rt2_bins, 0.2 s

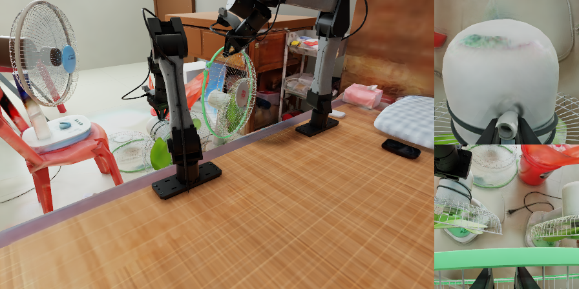R 207 5 296, 70 15 -70, 35 -92 15, 17. L 420 184 25, 21 5 -98, 18 -98 -1, 13. Camera -543 587 472, 71 -51 -50, -58 -81 0

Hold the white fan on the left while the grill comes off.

0 128 133 115 126 127 126 255 128 128 128 128 128 128 255
